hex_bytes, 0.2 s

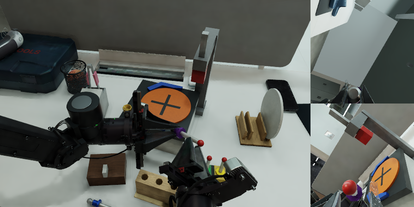R 71 383 272, 9 -10 99, 59 81 3, 27. L 40 398 329, 100 -2 1, -2 -89 45, 13. Camera 606, 0 70 72, 100 0 0

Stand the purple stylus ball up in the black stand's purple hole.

7FE7FC855800800800AE5800800800800800800FFF
